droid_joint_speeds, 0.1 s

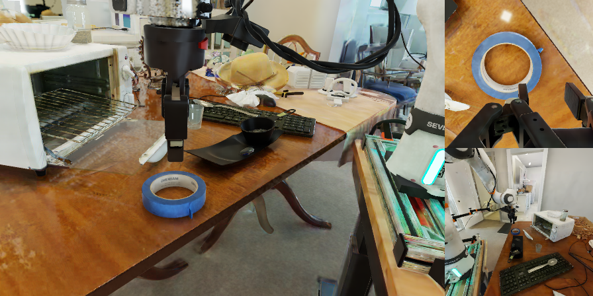R joints 27 11 9 -131 -4 141 13, 427 316 122, 0 0 -100, -44 90 0, 41. Camera 255 670 307, 25 -87 -42, -95 -31 6

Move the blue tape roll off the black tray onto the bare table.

done
